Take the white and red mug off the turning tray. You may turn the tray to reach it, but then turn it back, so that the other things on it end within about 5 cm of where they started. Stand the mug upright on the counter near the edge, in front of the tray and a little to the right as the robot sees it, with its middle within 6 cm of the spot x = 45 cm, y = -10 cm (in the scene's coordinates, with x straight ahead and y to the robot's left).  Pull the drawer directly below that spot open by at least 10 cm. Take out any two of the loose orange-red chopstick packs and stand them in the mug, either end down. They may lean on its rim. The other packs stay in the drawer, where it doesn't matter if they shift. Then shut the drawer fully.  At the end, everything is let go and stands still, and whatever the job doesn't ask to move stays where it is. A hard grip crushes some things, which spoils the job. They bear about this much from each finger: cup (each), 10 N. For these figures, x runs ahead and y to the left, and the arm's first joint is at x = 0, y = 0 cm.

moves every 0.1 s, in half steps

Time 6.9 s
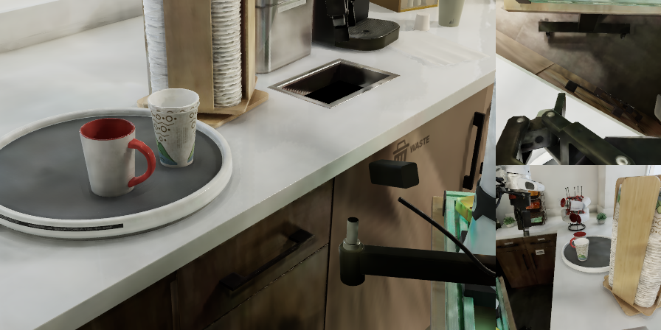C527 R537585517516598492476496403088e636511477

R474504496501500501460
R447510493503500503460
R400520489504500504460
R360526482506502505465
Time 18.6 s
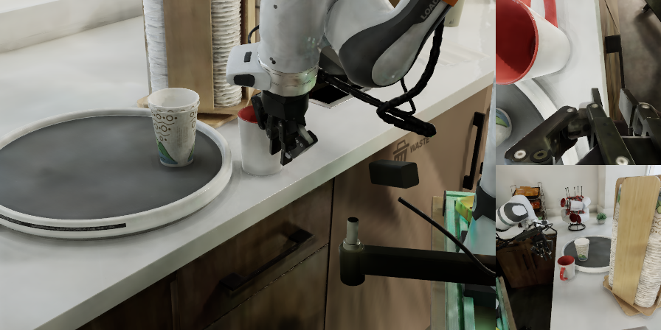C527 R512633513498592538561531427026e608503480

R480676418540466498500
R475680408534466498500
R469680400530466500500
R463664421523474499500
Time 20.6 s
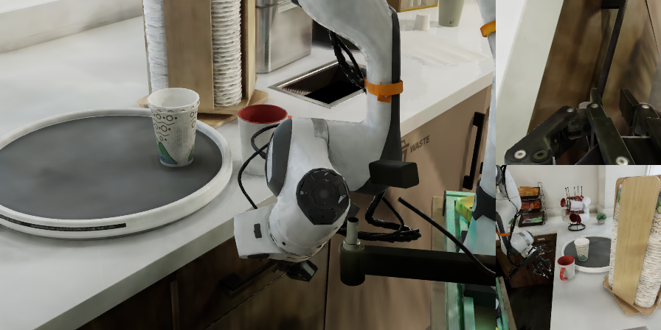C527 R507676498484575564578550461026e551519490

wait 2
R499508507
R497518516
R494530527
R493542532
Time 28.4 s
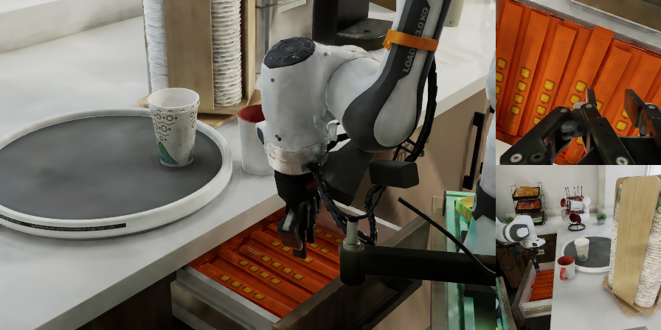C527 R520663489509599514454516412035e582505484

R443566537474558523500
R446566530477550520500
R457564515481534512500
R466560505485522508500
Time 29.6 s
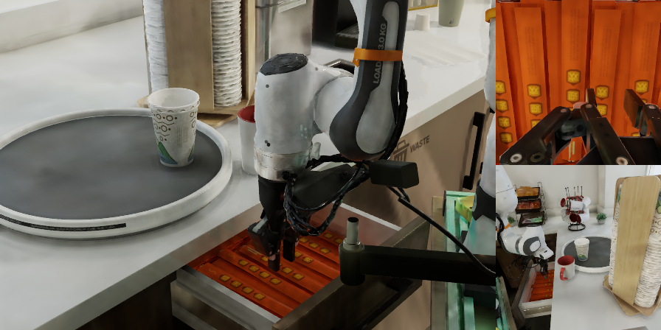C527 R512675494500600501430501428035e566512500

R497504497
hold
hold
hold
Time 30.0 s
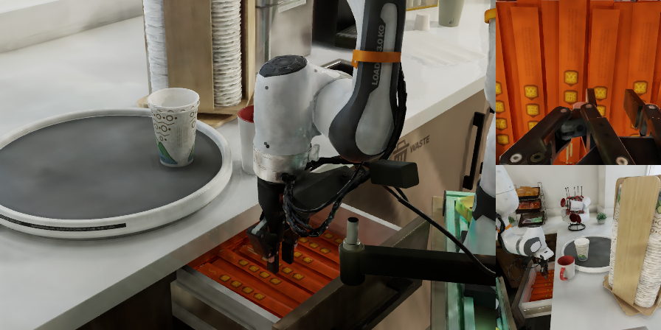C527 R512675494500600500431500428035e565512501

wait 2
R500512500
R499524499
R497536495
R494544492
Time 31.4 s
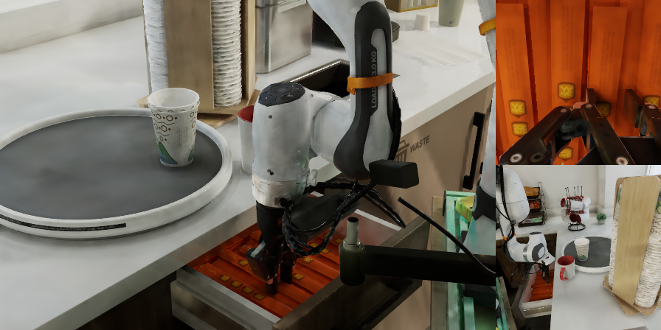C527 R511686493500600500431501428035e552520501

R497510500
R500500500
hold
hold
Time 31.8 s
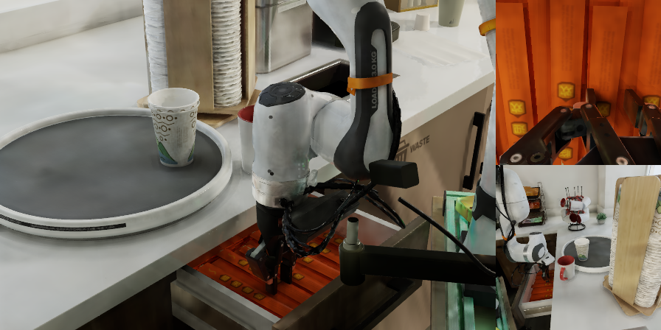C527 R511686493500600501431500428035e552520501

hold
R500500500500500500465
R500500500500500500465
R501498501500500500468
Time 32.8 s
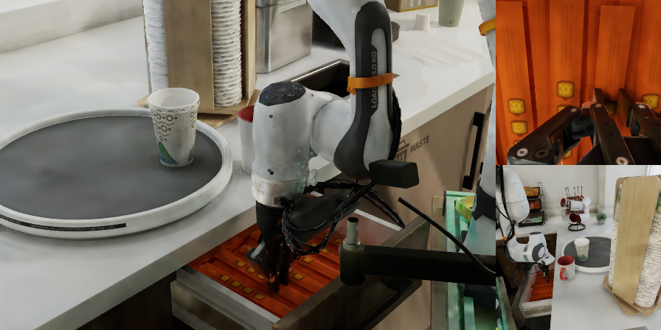C527 R511685494500600500431500428020e553520501

R507494501
R506494500
R501472499
R497452497500498497490
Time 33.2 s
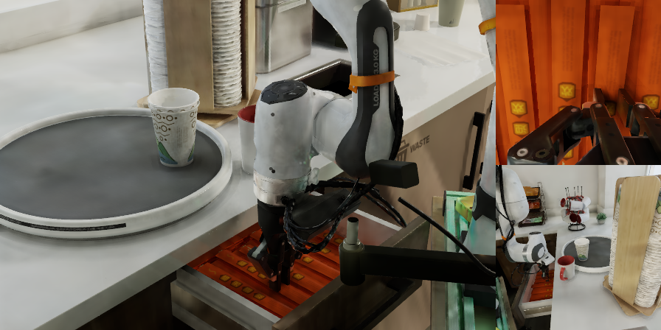C527 R511684493499600499431499428020e555519502

R502422507501492484490
R507400519503486470490
R525394517490478454490
R540394509480470442490
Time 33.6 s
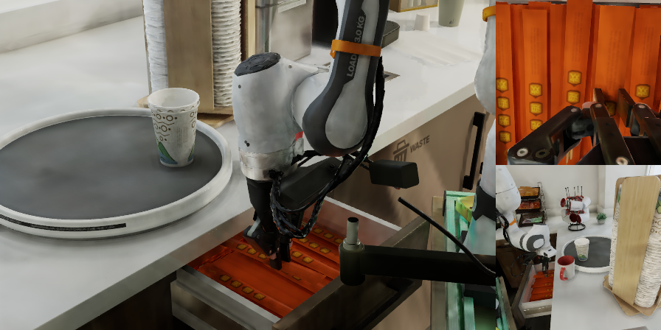C527 R513672495515599498435509425020e566512503

R546404493467468438490
R544414478457468437490
R541412469448470438490
R539406465443472438490
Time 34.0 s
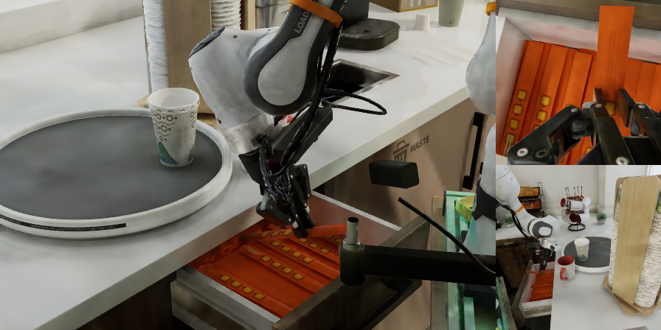C527 R522660497544589491450516415020e570510501

R531382468439474443490
R523362475437476447490
R506342487444480461490
R493328499452482473490
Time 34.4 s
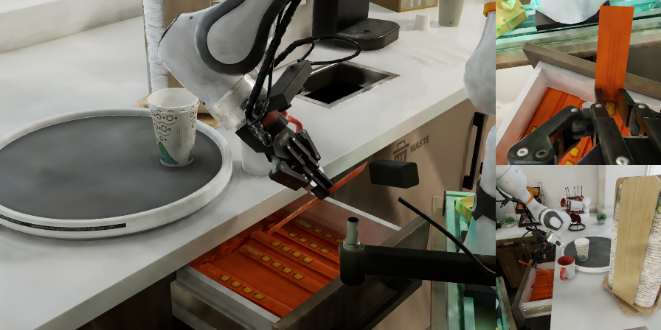C527 R530639498571567479466507406020e569511504

R481322512461486487490
R476316524470488495490
R471316538476492500490
R469318547480494501490
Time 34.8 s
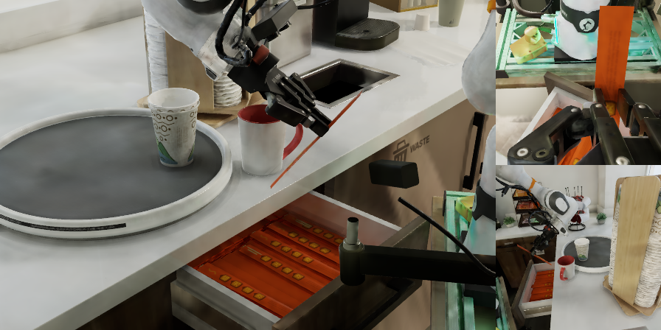C527 R529613505576560476471499404020e573509502

R464332564483498495490
R461344583484500491490
R455374610485502481490
R449398626484502473490
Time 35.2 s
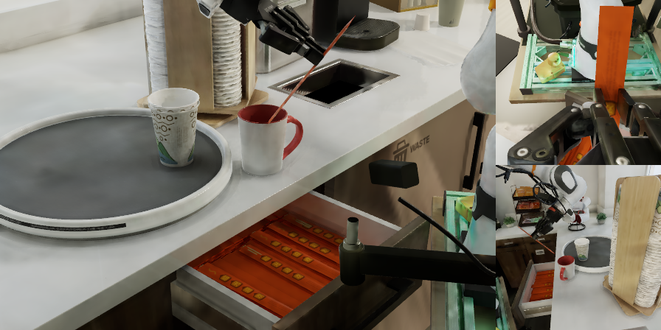C527 R527592516579557476471500404020e574508501

R443440624484504467490e392592627
R440474615484506464490e381610624
R442506583484504470490
R448522553487502475490
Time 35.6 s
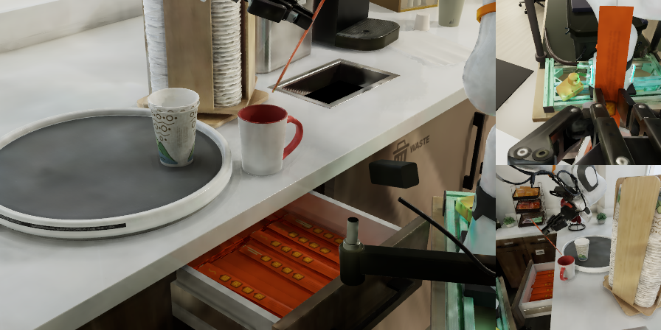C527 R524584536586543472468502405020e563519517

R454520521489500485490
R463510502494500492490
R470500495496500496490
R475494491
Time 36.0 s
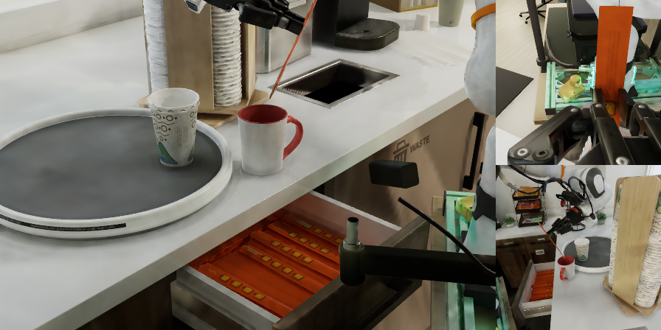C527 R522586539588539471468502405020e558524522

R478494491
R481498491494498497490
R484504491494498497490
R488506495494500497490
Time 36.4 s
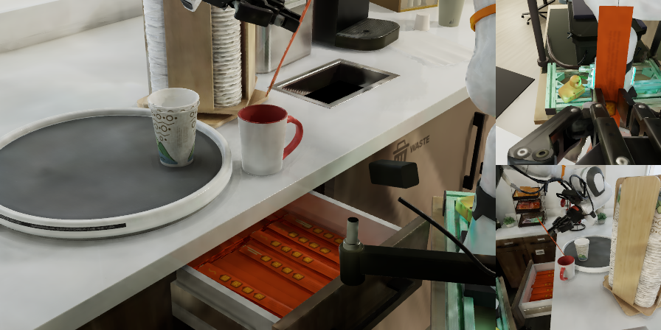C527 R520585538588538472469502405020e556525521

R494506497
hold
hold
R500496497
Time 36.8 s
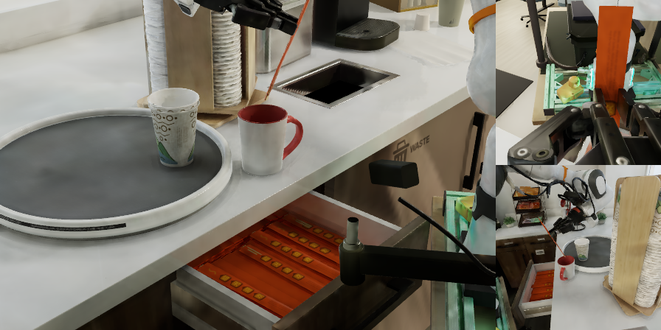C527 R519586538588536471468501405020e555527522

R501496496
R503496497
R503498497
R504498498
R504498498
R504498498
R504498498
R504498498
R504498498
R504500498
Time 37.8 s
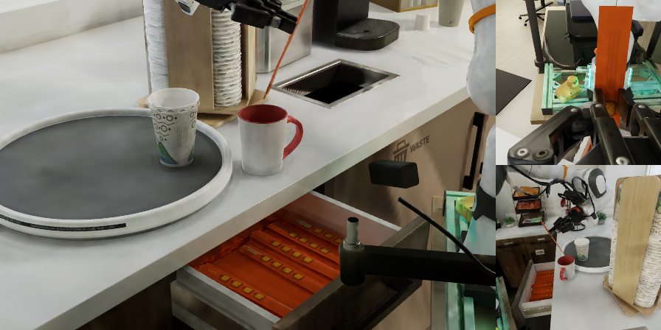C527 R519585538588537470468500405020e555527522

R504500498
hold
hold
hold
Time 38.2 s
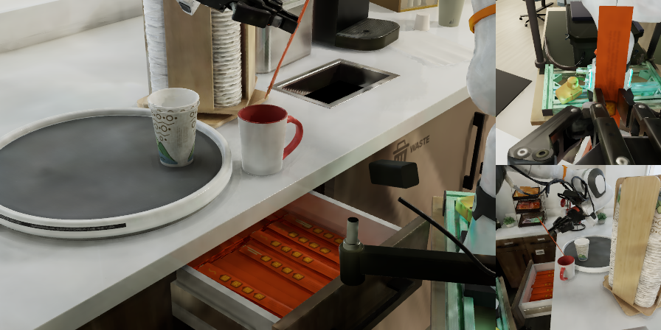C527 R519585538588536470468500405020e555526522

hold
hold
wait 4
R497526500
R494548500
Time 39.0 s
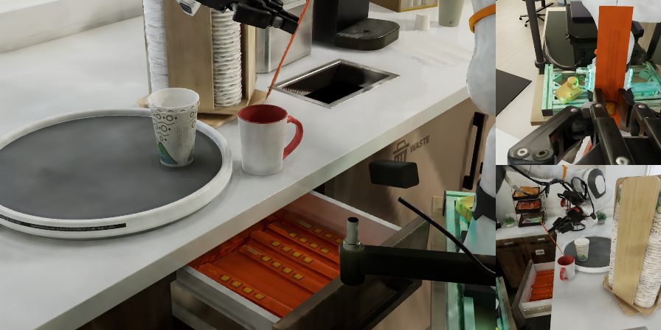C527 R519585538588536470468500405020e556526522

R494588500
R493618502
R492632503
R490632505
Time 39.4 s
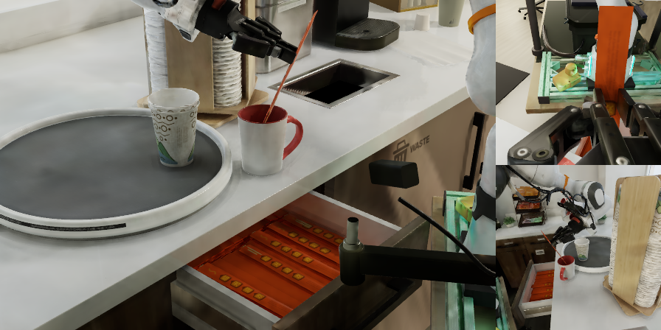C527 R519600537588538470469498405020e554529524

R491614508
R491594510
R491570513505500497490
R491556513507500498490
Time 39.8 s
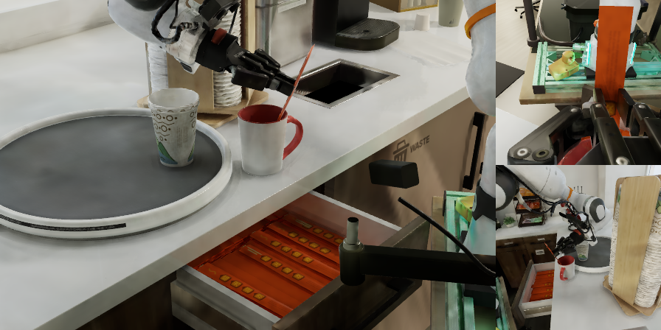C527 R518612537588537469468497405020e552533527

R492538512507498498515
R492526512507498498515
R495518512507498498515
R495516512507498498507
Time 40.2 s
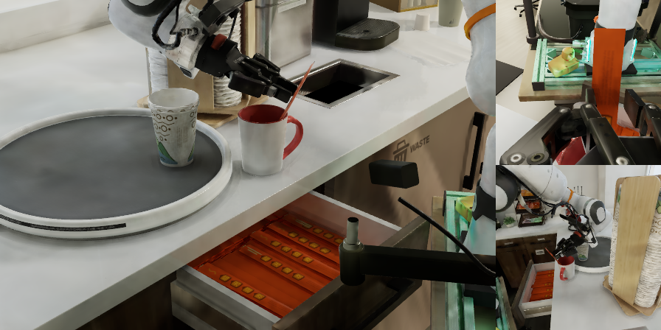C527 R518615537587537469468496405035e551534528

R495516512507498498500
R495516512508498497500
R495514509505498497500
R495512506
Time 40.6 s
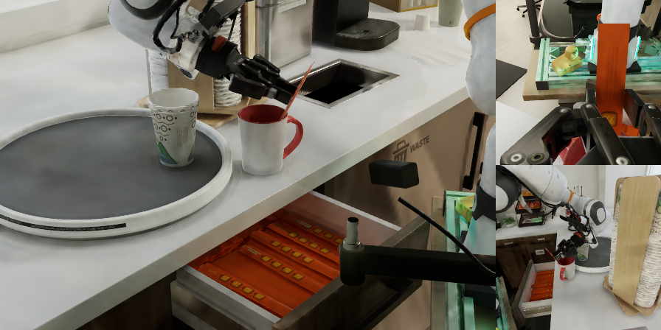C527 R518617538588537470468499405035e551535528

R493508502
R493502502
R493498502
R477482496506502505500
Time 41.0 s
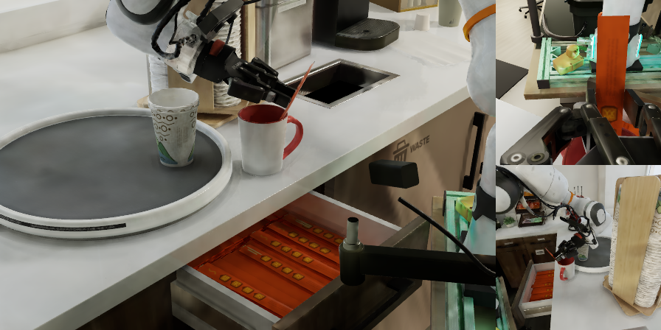C527 R517618538588537471469500405035e550535528

R464466489509502508500
R447472458523504523500
R435480426533506535500
R454508395541512547500
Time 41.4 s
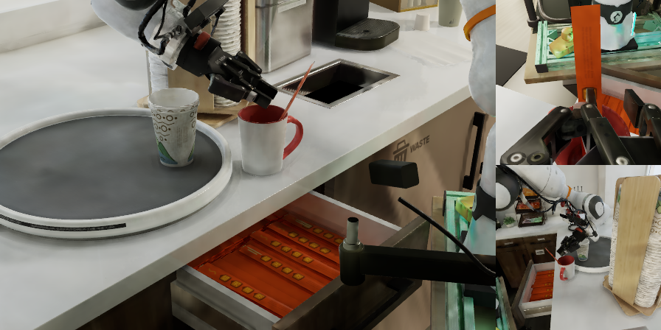C527 R507617534582551474466507406035e551532524

R486530378544514556500e600362382
R537564377546518557500e632348361
R578590382544520558500
R600614397546520557500
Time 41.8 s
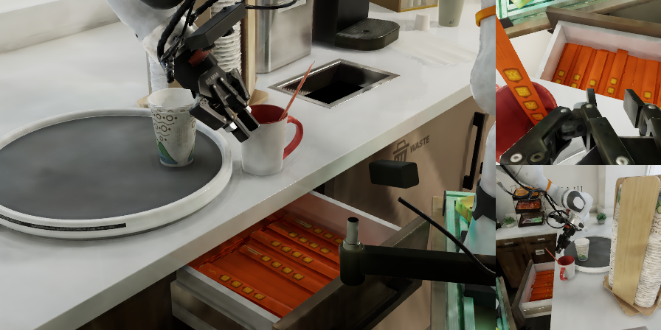C527 R500627517559579482455514412035e561517510

R616634406546520554500
R623654416544522553500
R613662424541522556500
R602654446532526561500
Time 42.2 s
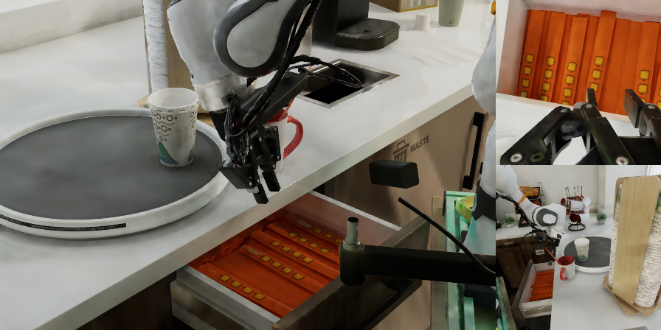C527 R508651503531595495442515420035e574508495

R591644464522526562500
R581624484513524552500
R570608493508518539500
R552584496501512523500
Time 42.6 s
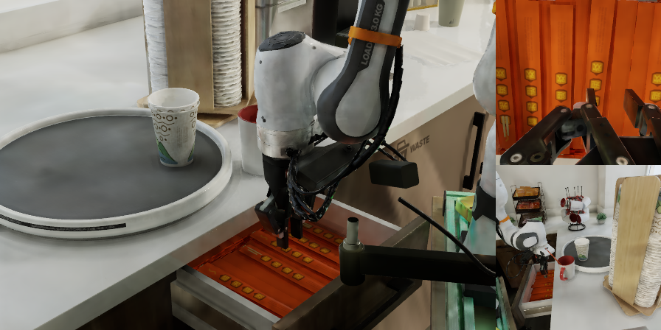C527 R516667501505600502432505427035e575507495

R533570490495510512500e437534559
R522548485493506505500
R515530484494504500500
R508514488
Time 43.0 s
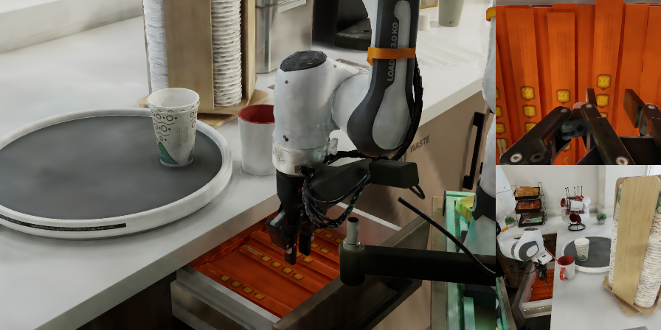C527 R519676500500600500429500429035e568511502

R507506493
R508502494
R511502494
R512502495
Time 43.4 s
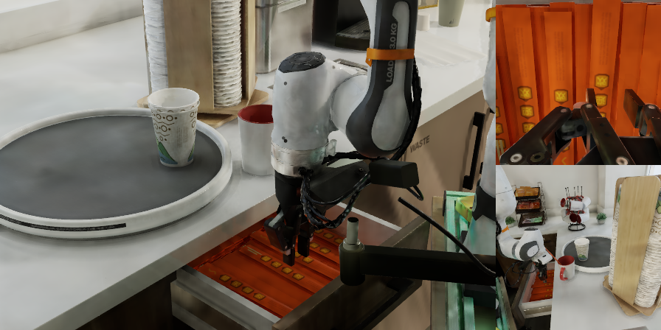C527 R519676500500600500429500429035e567511502

R512502495
R510502495
R507500498
R504500501
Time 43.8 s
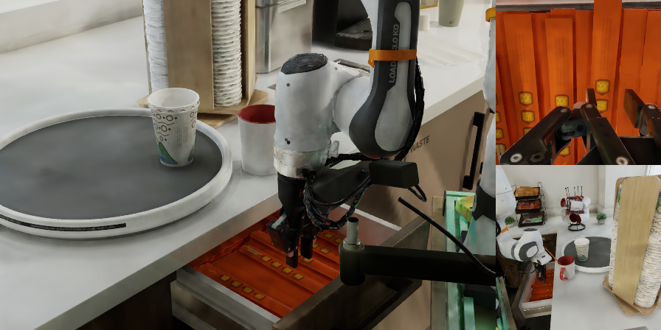C527 R520676499500600500429500429035e567512502

hold
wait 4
R497508500500500500509
R496516499500498500509
R494528497500498500506
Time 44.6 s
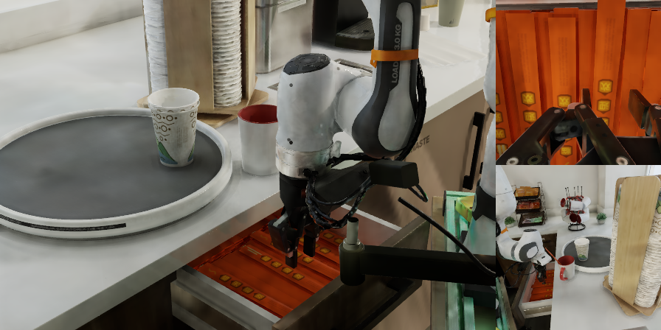C527 R521677500500600500429500429044e566512503

R491538492
R487542491
R485544492
R486540495
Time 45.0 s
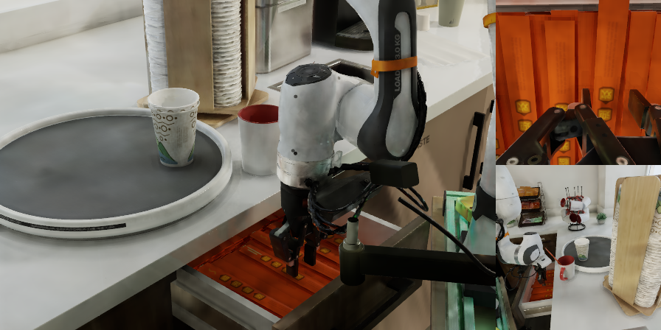C527 R521681499500600500430499429044e561515503

R486536498
R487530499
R487524499
R487520499
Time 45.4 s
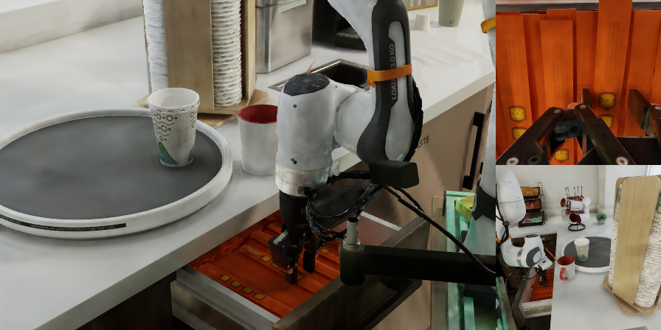C527 R521684499500600499430499429044e556518503

R489518501
R489516501
R489516501
R489514501
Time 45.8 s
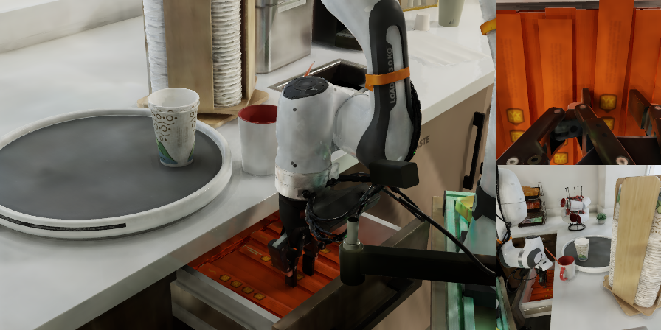C527 R520686499500600499430499429044e554519502

R490514499
R490516499
R490518499
R490512499
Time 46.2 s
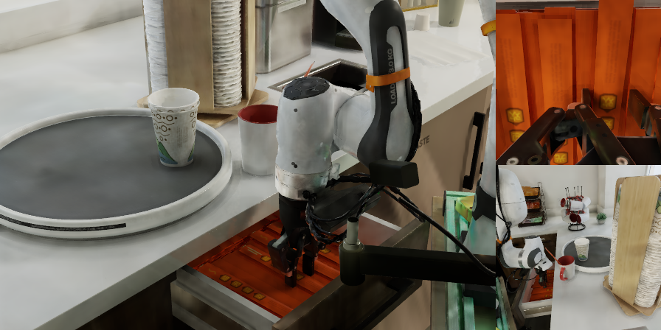C527 R520686499500600500430499429044e554519501

R490508499
R490506499501500499460
R490506499501500499460
R492500500501500499460e502502515
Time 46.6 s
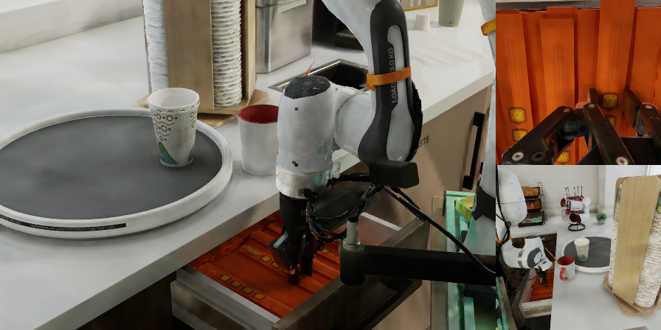C527 R521686499499600500429499429026e554519502

R500500500500500500500
R500500500500500500509
R500502503501500499511
R499502501501500499511
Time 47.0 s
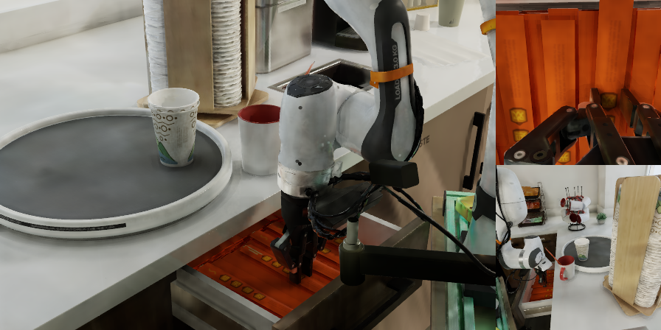C527 R521685499499600499429499429029e555519503

hold
hold
hold
R499502501501500499469
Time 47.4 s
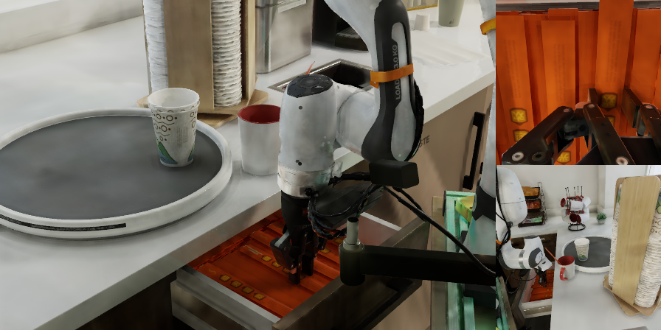C527 R521685499499600499429499429029e555519503

R499502501501500499469
R499502501501500499473
R499502501501500499480
R500502503501500499480
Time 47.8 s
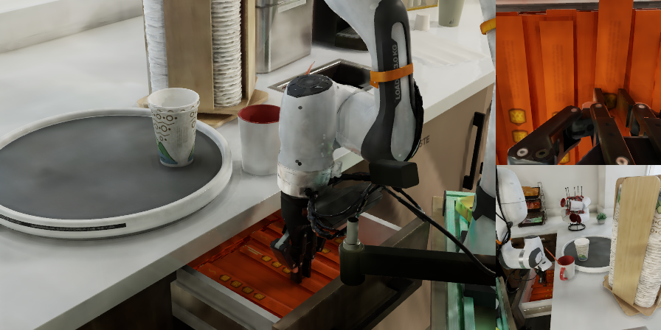C527 R521685499499600499429498430020e555519503

R500502503501500499480
hold
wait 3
R492486500
R481470497503500497490
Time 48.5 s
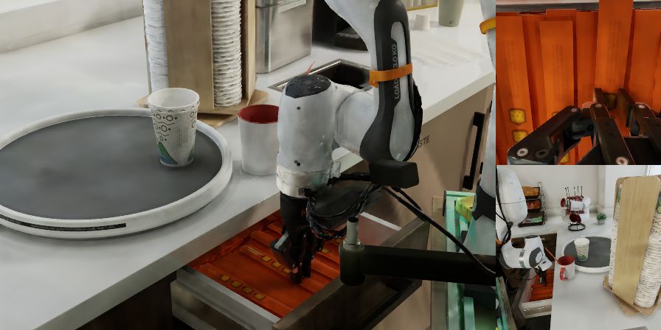C527 R520685499500600499429499430020e556518504

R470454492497516500490
R464440492490530505490
R465428488482548505490
R472426483476560503490
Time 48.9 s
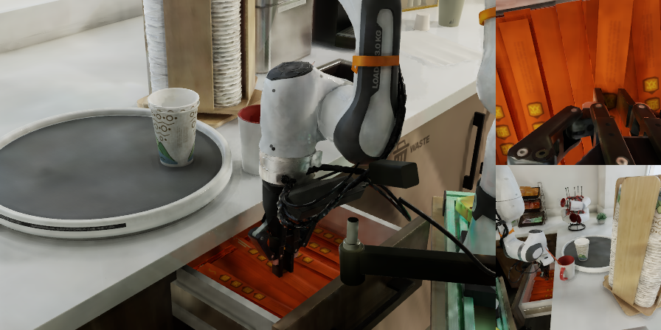C527 R512678495498600492418494443020e563515509

R494418468468558488490
R513410453460554475490e612466528
R542398441455530457490e610468523
R566386433449508443490e601476525
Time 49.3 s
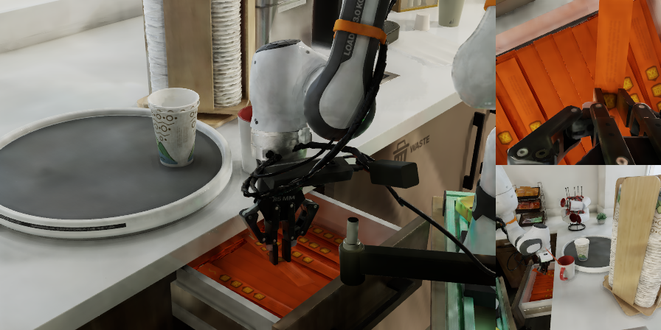C527 R513669490505598478407496463020e574512514

R576368436445484438490e584484524
R573354442443464438490e557496529
R550332465445452448490
R530320484447446458490
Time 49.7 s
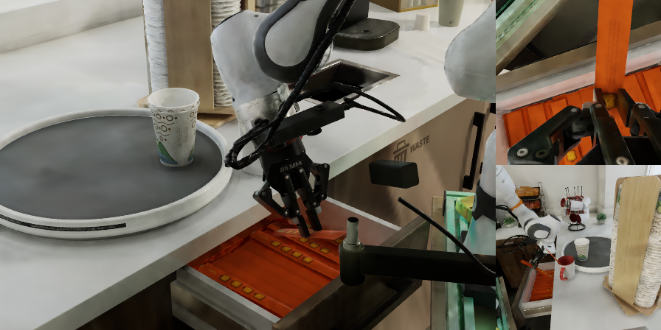C527 R524650485540584463417516447020e583510516

R499318513456450474490
R478322534462454485490
R465332557470460495490
R457340572473462500490e495504509
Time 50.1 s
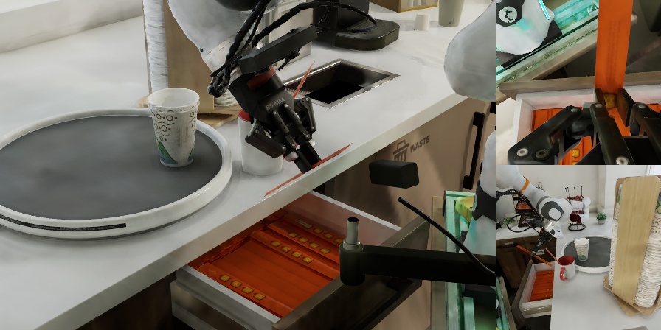C527 R523626490556573461431515429020e585512519

R455350586475466501490e482510514
R453358595476468500490
R458370607474468493490
R461380616471466487490
